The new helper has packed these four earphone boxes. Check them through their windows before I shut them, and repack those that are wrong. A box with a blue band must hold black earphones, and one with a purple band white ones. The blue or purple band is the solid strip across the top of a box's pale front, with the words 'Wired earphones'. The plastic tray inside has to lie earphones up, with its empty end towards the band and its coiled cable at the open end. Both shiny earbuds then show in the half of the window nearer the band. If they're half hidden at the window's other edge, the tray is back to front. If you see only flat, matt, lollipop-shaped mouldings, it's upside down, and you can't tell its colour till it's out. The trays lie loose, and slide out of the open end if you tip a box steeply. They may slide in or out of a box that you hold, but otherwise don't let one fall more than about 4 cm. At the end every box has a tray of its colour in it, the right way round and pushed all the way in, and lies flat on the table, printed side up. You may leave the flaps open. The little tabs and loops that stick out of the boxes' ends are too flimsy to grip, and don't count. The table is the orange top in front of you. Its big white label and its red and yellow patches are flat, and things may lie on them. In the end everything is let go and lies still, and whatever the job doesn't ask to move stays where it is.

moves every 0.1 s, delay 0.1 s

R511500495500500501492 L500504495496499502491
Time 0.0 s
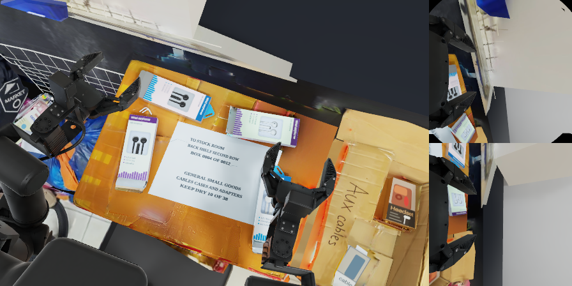C577 R550699295532526591595498467108e511727176 L447700344555526579582500443108e383729242

R522500489500500501492 L499509490491497503491
R524501488500501500494e514494484 L501504489491497503493
R517501492e514494484 L500503490492497503500
R515502493 L493508492489495505500e470485543
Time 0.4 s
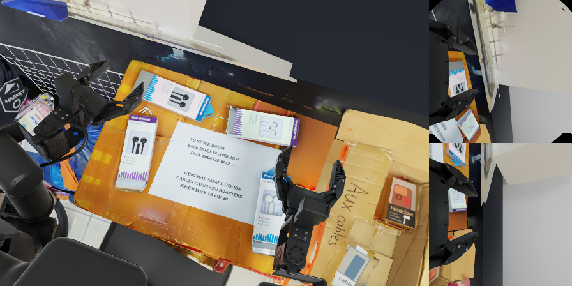C577 R557699292531526592595499468101e514726173 L448704340552536577583498445100e384728247

R513501494500501501500 L491509488487494506500e473484544
R510501495 L489510484484494506500e463479544
R509500496e512494487 L487513482481493507500e455474542
R505501498e513493487 L487519479478493509500e442463544
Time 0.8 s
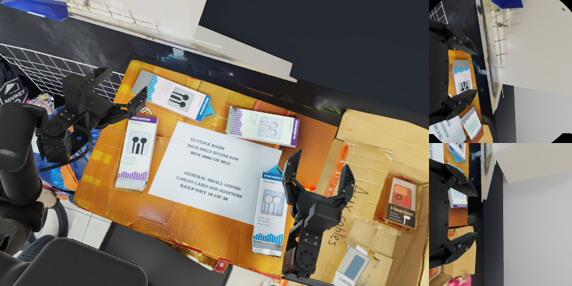C577 R560698290531526592595501468101e516724170 L449705336547546575586495449100e373721258

R505502497 L487525477477493511500e427445548
L490526479480494511500e431433546
L495521481484495509500
Re507496494 L498516482487496508500
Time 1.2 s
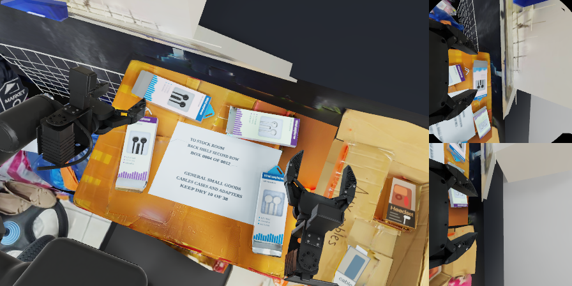C577 R561699290531526591595500468101e519723167 L445714327534572561591491460100e352701274

Re508495493 L499513483487496507500e484444532
R502501499 L498512484487496507500e492450528
R501500500 L498511485488496506500
L498512486488496506500
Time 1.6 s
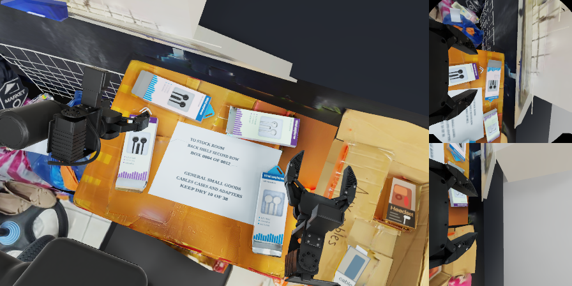C577 R561699289531526591595500468101e520722166 L445720320525584548594491467100e347683285

L498512486488496506500
L497516481483494508500
Re506496494 L497520474478492510500
Re507496494 L498521475478492510500
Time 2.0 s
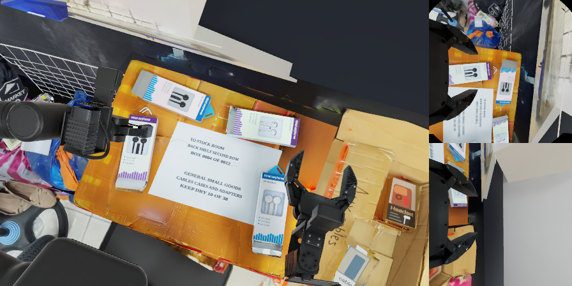C577 R561699290531526591595500468101e521722166 L444729309510597521598495479100e351672293

L499521477479493509500
L499518486486495506500
L499514495494498503500
L500507498e503494503
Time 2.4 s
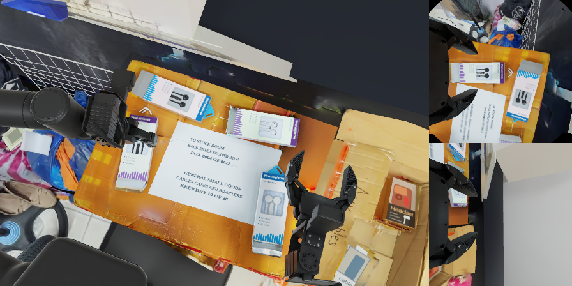C577 R561699290531526591595500468101e522721165 L444736302501600501599499486100e357669298

L500503498e502493502
L500499502
hold
hold
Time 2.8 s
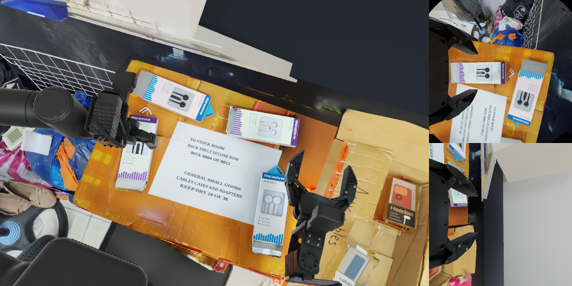C577 R561699290531526591595500468101e522721165 L444737301500600500599500486100e358668299

L502514503
L503529504
L501539499
L499540497
L498525496e505503502
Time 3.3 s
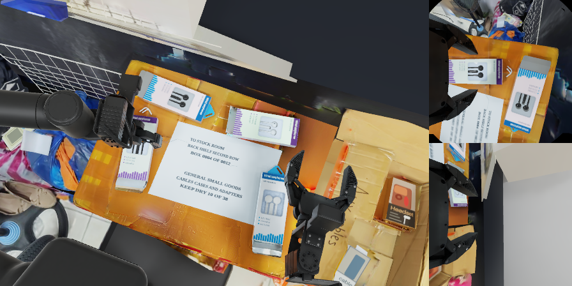C577 R561699290531526591595500468101e522721165 L445749304501600501599499486100e359671299

L498510496e503498502
hold
hold
hold
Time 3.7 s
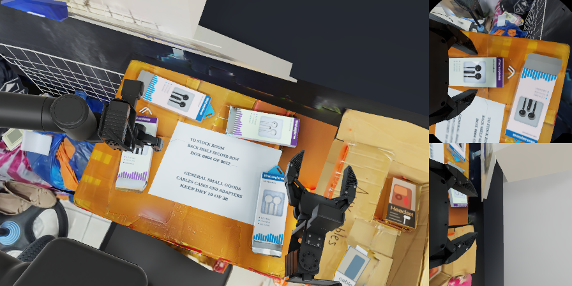C577 R561699290531526591595500468101e522721165 L445752303500600500599500486100e360671299

L500499500501500500466
L500499500501500500466
L500500500500500501471
L500500501500500501487
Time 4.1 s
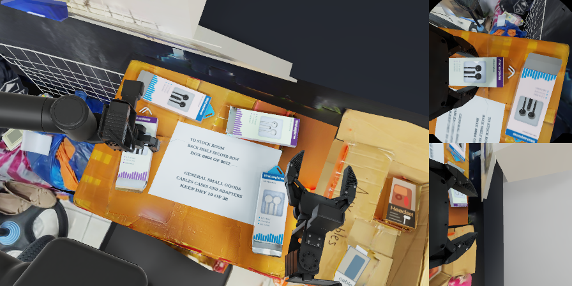C577 R561699290531526591595500468101e522721165 L445752302500600500599500486080e360671299

L500500501500500500486
L499500500500500500486
L499490500
L500479500
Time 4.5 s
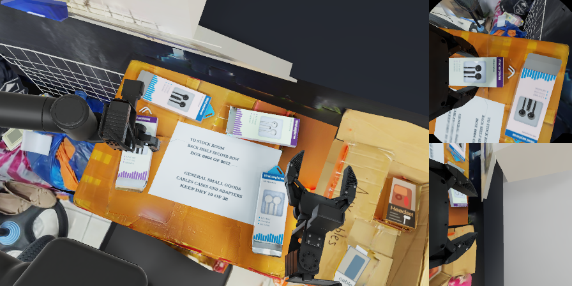C577 R561699290531526591595500468101e522721165 L444751302499600500599501486080e360670299

L506462504501501499490
L510451506502502499490
L524457514505507497490
L537469520507511496490e528480515
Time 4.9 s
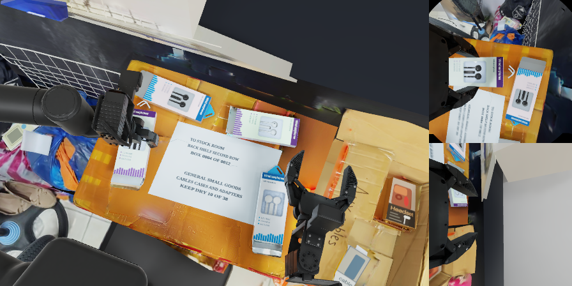C577 R561699290531526591595500468101e522721165 L449735305501600503598500481080e364665302

L547482527508514497490e540481517
L553489532510516497490
L555493532509516496490
L555494532509517496490
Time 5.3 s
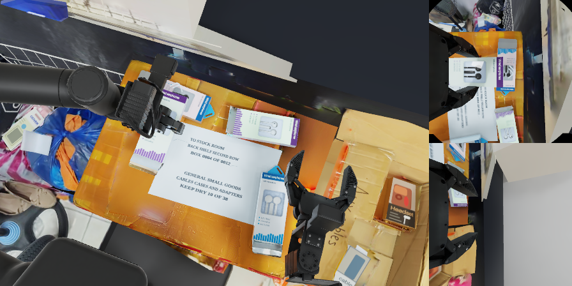C577 R561699290531526591595500468101e522721165 L470729316509599514591498459080e379660307

L549493529511515496490
L543492524512512494490e529485502
L526491512515508491490e502490501
L511488506519505489490
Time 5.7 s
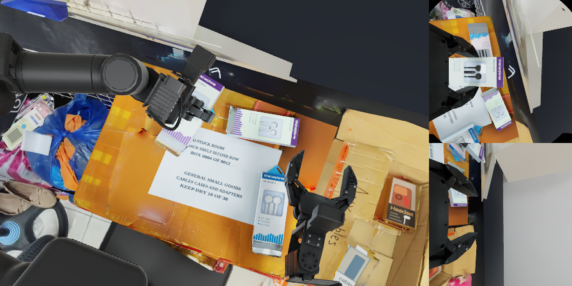C577 R561699290531526591595500468101e522721165 L487726327522593531582500443080e389658308

L500489492520503486490
L494490486520501485490
L490492480519501486490
L490492480519501486490
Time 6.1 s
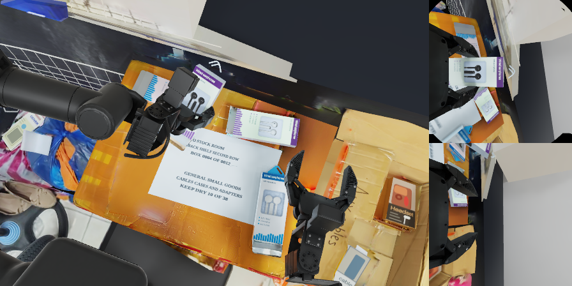C577 R561699290531526591595500468101e522721165 L487718325541570559581501442080e379662307

L491497482513501489490
L492502485507501494490
L495503494503500498490
L498505496
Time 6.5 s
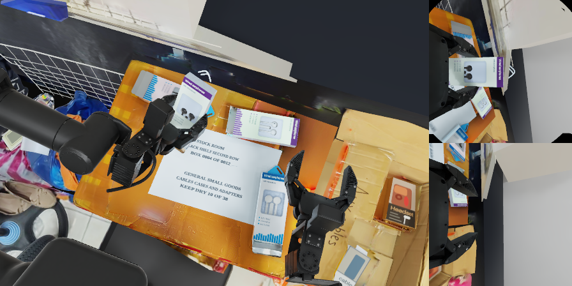C577 R561699290531526591595500468101e522721165 L485716321549555567581501441080e373668305

L499503499
L499503499
L499503499
L499503499
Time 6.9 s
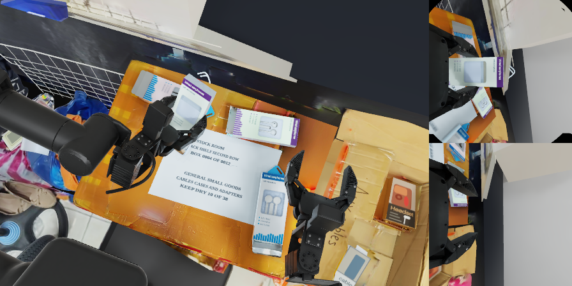C577 R561699290531526591595500468101e522721165 L484716320549555567581501441080e373668305

hold
hold
hold
hold
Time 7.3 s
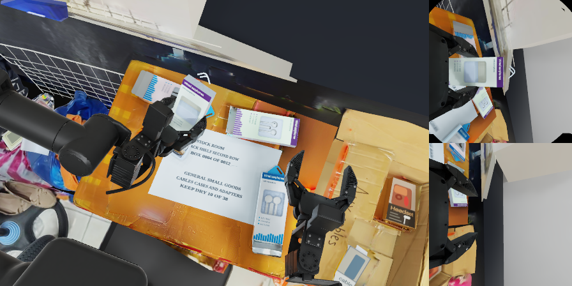C577 R561699290531526591595500468101e522721165 L484716320549556567581501441080e373668305

L502505503497500502490
L505510507493500505490
R489503501497499501500 L511515515487500509490
R478506502493499501500 L515519521483500512490
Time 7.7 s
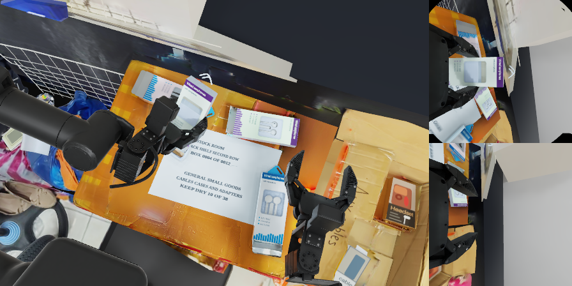C577 R560701289531529590595500467101e522722168 L486724321543569559581500441080e376666306

R466503504492498502500 L514512521485500511490
R460502505491497502500e496508555 L510506517487500510490
R458500507491496502500e513497548 L507501513488499509490
R460502507490497502500 L506498511488499509490
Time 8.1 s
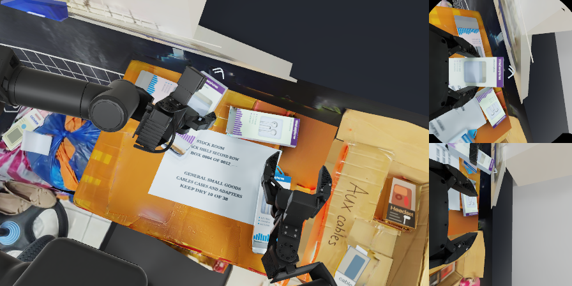C577 R545704290527542586596498471101e524722181 L489730327530587540581500441080e387660308

R456508505486497503500e549475513 L504495507487499509490
R448511504484496503500e559466510 L502492505487499509490
R454517501483496502500e555463508 L499493506491497507490
R465515501488495500500 L497495506494495504490
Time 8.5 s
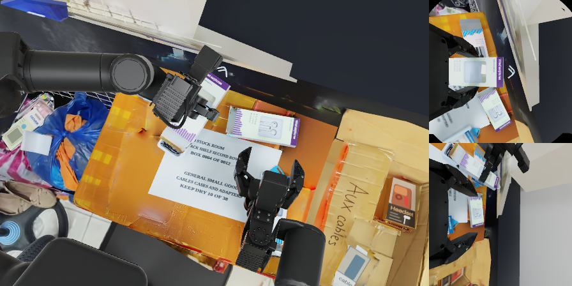C577 R528707291522558578597498474101e540713188 L489729328517596524582499443080e396656309

R473507502492497500500 L494498503494495503490
R474506502492497501500e543451511 L494497503495495503490
R475505501492497500500 L493498504495495503490
R475504502493497499500 L493499504495494503490
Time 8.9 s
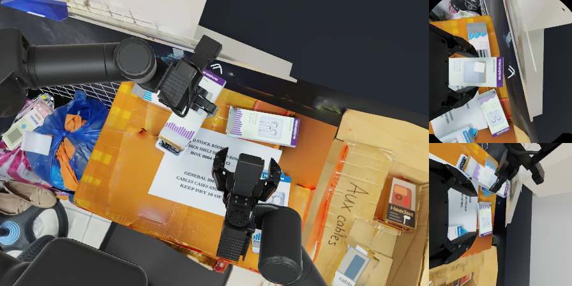C577 R517711291518568571597498477101e555696193 L486730328511598516586499449080e398655309

R474504503493497500500 L492501506496492502490
R475504503493498500500e516457529 L491503505496491501490
R476503503493498500500e510459531 L489505505496490501490e495497500
R476503503494497500500 L488506505496490502490e496498500
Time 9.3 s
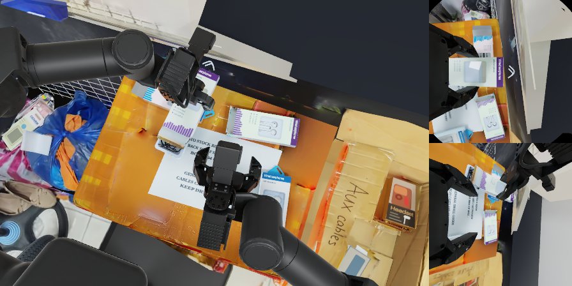C577 R506713292514576563598498480101e560680206 L482732330507599510592498461080e397656309

R459507505489496501500 L483507509495485503490
R441512504483495503500e482452567 L477511512492478503490
R439510507484494501500 L479513509493482502490
R440511508484495501500 L485510506495489502490
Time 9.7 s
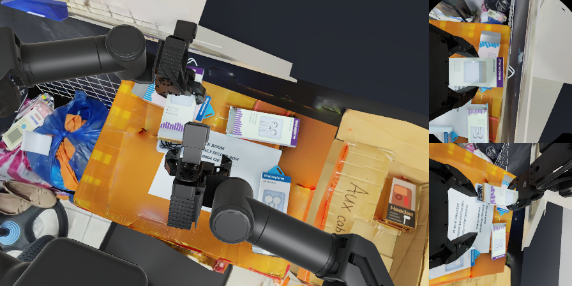C577 R485718292508589546599499486101e555668225 L474736334501600502599499485080e395657309

R450522509487496502500e464487546 L494504502498495501490
R462528513491497502500 L498501501e498508500
R482534511494499500500 Le498508500
R492535511 L502500499
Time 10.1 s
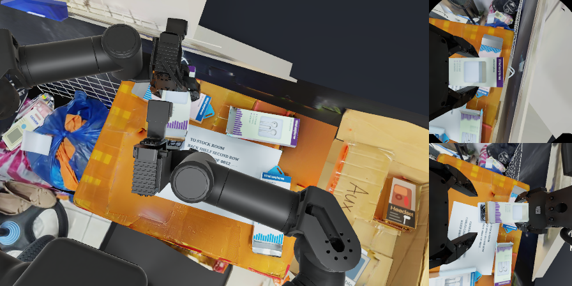C577 R469729297504595532599500489101e543664240 L473737334500600501599500489080e393659309

R498523505e496496505
R499508499e499490503
R501498502
hold
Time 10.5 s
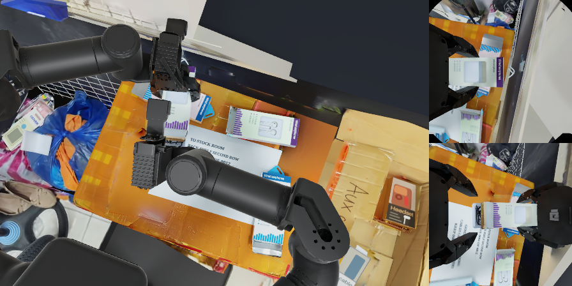C577 R469735298504595531599499489101e541665242 L473737334500600501599500489080e393660308

hold
hold
R499500504500499500460
R498500508499500500460
R499499506500500500463e497488504
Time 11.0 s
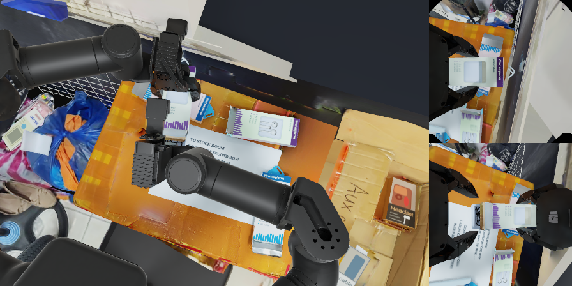C577 R468735299504595530599499489076e541664243 L473737334500600501599500489080e393660308

R500499502500500500481e500489502
R501499500500500500487
R500499500500500500487
R499500488500500500487
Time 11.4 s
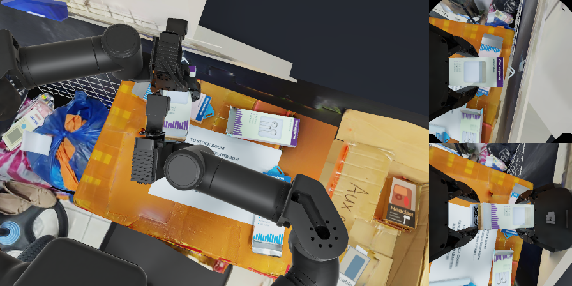C577 R468735300504595530599499490072e540661243 L473736334500600501599500489080e393660308

R497500475
R495501463e510493493
R494502456e509490493 L498500502
R496501454 L499500501
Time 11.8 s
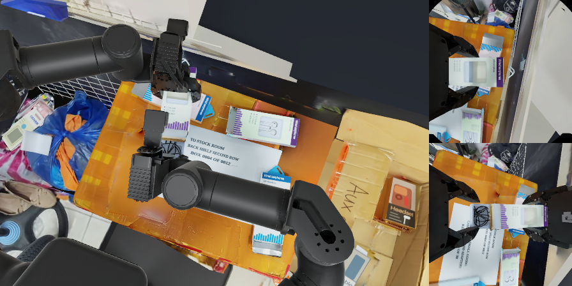C577 R467734287503595531599500489072e543661241 L473737334500600500599500489080e393660308

R496501453
R495502450
R494502450e501494499
R496498458499494500490e503482499
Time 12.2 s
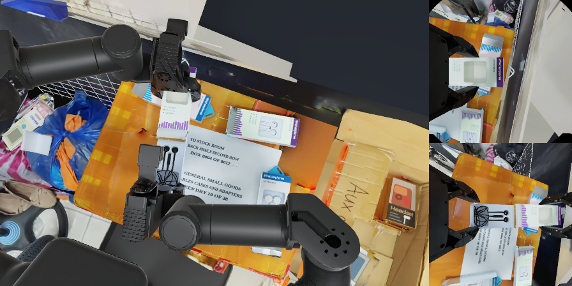C577 R465734269503595531599500488072e546660238 L473737334500600501599500489080e393660308

R500494468500489499490
R505494481500484500490
R507495489500478500490e516467482
R511496497501477499490e515464481 L500492499499501500490
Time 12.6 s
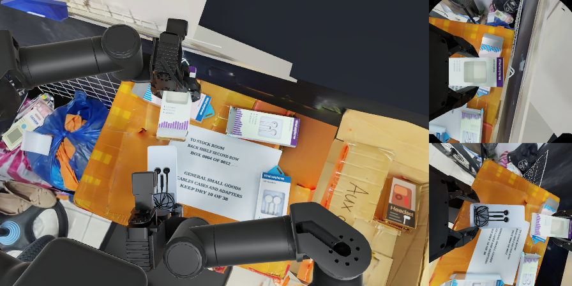C577 R465733258495595530599501513072e550653234 L473737334500600501599500489080e393660308

R513497500502476499490 L500484498499503500490e498499500
R513499500501476499490 L502482494501512499490e500497500
R512499499501475499490 L503487487500521499490
R511499500501475499490 L502494482500526500490
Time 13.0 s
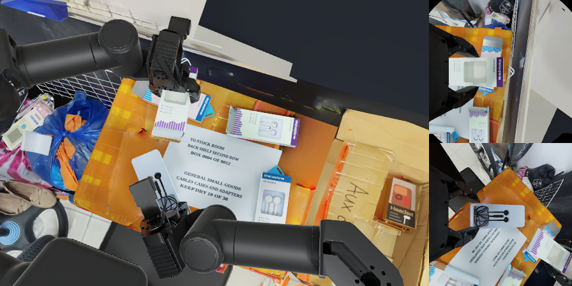C577 R468732256484595527587501550072e555643227 L472732330500600500596500472080e394659308

R512498500501476499490 L504496482501527500490
R511498500501476499490e507501489 L504498482501528500490
R510498500501475500490e507506490 L504498482500528500490e516485500
R507500499500477501490 L503498482500528500490e517482499
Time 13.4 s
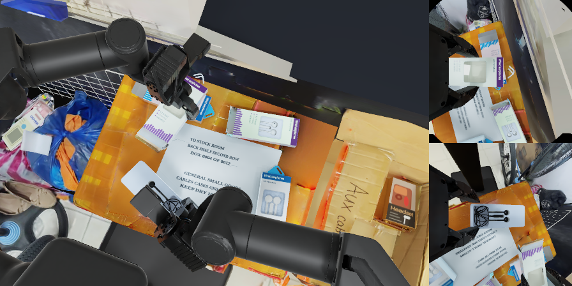C577 R473733255475595519561500579072e558641223 L474732322501600499577499436080e398657308

R508501499500479500490 L501497485502528501490
R505504499500487500490 L502498483501528500490
R502506499500495500490 L504497481500528499490
R500505497 L505499479500528500490e518495497
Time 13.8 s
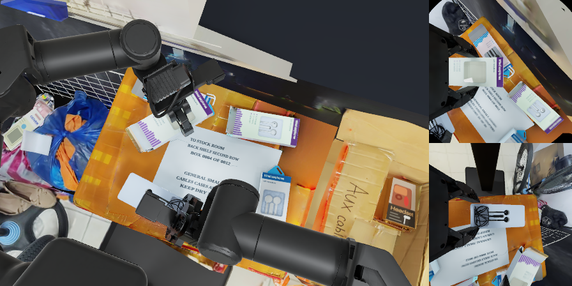C577 R475734255472595514544499590072e559644220 L474731315500600501544501410080e405654308

R500502498 L505500478499528500490e518498496
L503496485500523500490
L504497487499516499490
L502498489500515500490
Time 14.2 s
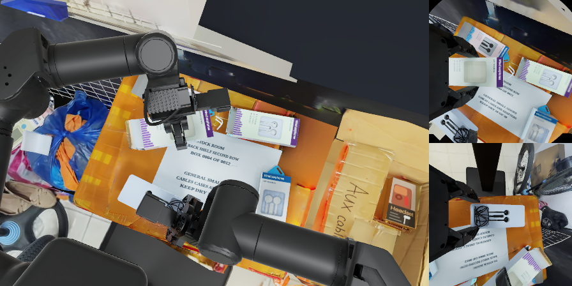C577 R475734255472595514544500590072e559644220 L475732307500600498513498401080e410652307

L502495491502515500490
L501496487502521500490
L501498482501527500490
L502507482501526500490
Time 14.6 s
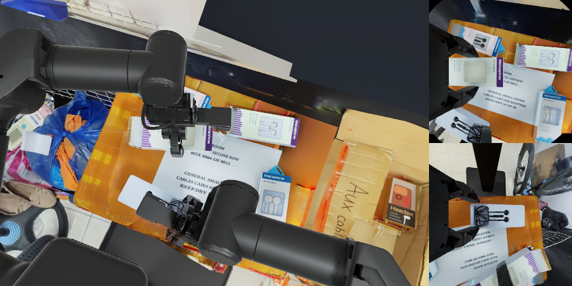C577 R475735255472595514543500590072e559644220 L475732303500600500485500401080e411646306

L502517483500522500490e500495499
L499533486499513501490e502501500
L495541497501506502490
L497539499
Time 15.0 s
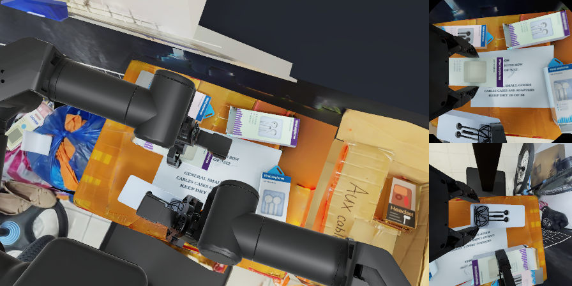C577 R475735255472595514543500590072e559644220 L477743299501600501464501407080e412647306

L497536496
L499520498e504502499
L498507497e502495499
hold
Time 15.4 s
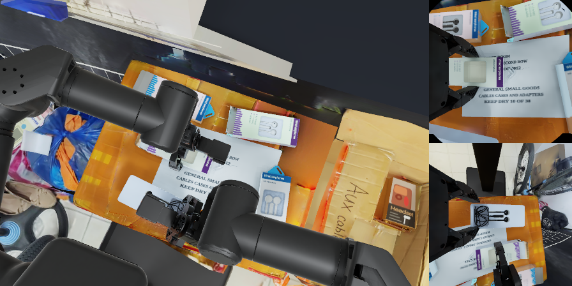C577 R475735255472595514543500590072e559644220 L476752298500600499464500407080e413651306

hold
hold
L499500500500500500520
L499499500500500500520
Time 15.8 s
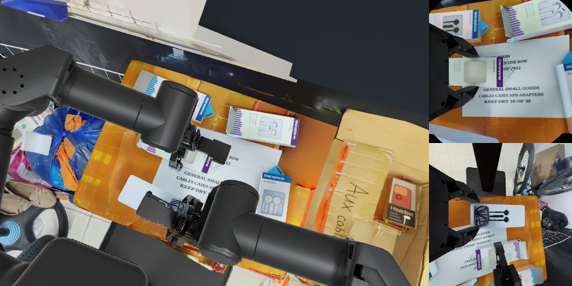C577 R475735255472595514543500590072e559644220 L476752298500600499464499407082e413649306

L499490500500500500517
L500480501501500500507e500477498
L501464502500500498500e492466498
L500452505500501496500
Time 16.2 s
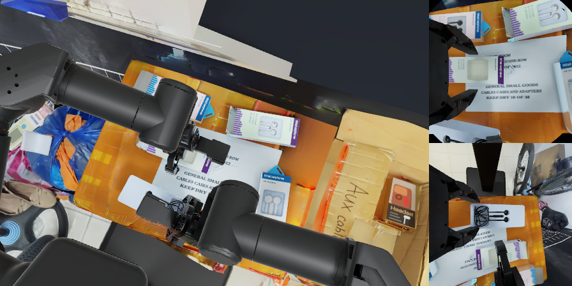C577 R475735255472595514543500590072e559644221 L475745297500600498464498407099e409644306

R495495503 L497456507498500490500
R490490505 L494466507496500485500
R471490517 L488479508493499480500
R454493526502501500490 L487487507491500476500
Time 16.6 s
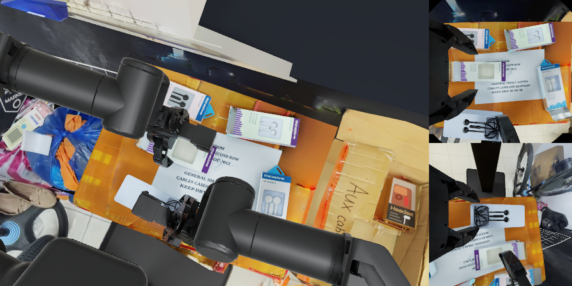C577 R469732257472595513544500590072e554643227 L473730300520598492464500407099e390639305

R452506526 L483492507491500476500
R459517522 L480496504490499477500
R473531512e476529526 L485498502492499483500
R485539505e487538515 L489501501495499489500
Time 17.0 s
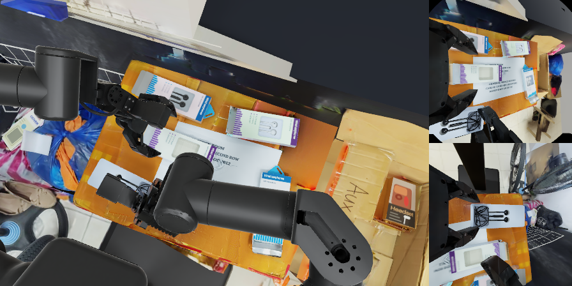C577 R454736266472595516544498590072e543644241 L468726303548586483464502407099e362646301

R493539498 L495501499497500495500
R497533497 L496503499
R499519498
R499507498
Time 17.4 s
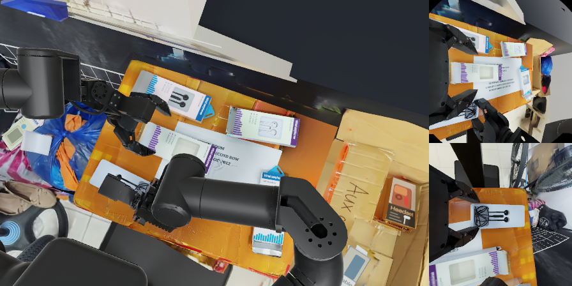C577 R451750266472595515544499590072e540655244 L466726303554582480464501407099e355649298

hold
hold
hold
hold
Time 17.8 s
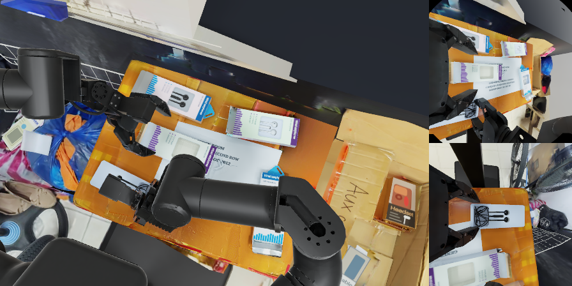C577 R451750266472595515544499590072e539656244 L466727303554582480464500407099e354649298

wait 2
R500499500500500500530 L500497500496498498500
R500499500500500500530 L499495498492497497500
R500490500500500500524 L496492497485493495500
R500482500500500500510 L496489495479490493500
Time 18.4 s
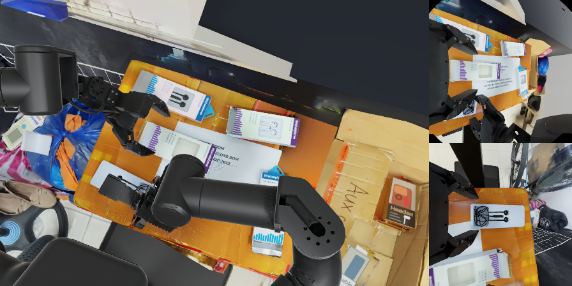C577 R451749266472595514544500590098e540654244 L466724301559576472468490406099e352651296

R506467502500502500500 L495488497477488493500
R511457502500504499500 L495488497476488493500
R525463504500510498500 L495488497476489492500
R537474503498515498500e524486476 L494489497477489492500
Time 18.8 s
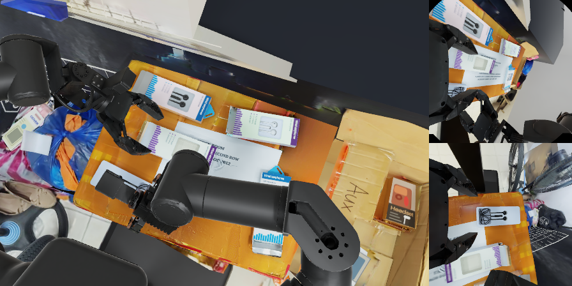C577 R456735265474596514551502586101e544647240 L464718299572556459481460411099e346654292

R551488501496521497500e532496467 L494489496476488493500
R557496499496524497500 L494489495476489493500
R561500497495525497500 L493490495476489493500
R561499497494525497500 L493490495476489493500
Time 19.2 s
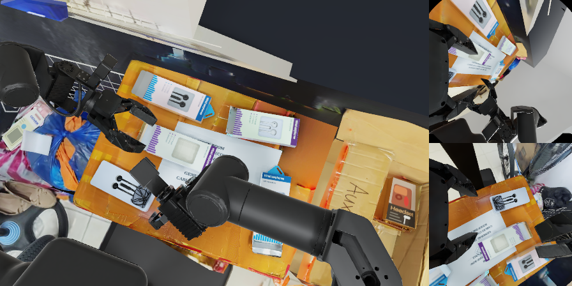C577 R478732264482597514576505565101e555644227 L462712298585531457488432427099e341658288

R561499498494525497500 L494490494476489493500
R562500498495525496500 L494490494476489493500
R562500497495526496500 L494490493476489492500
R561499497494526497500e514506464 L494490493476489492500
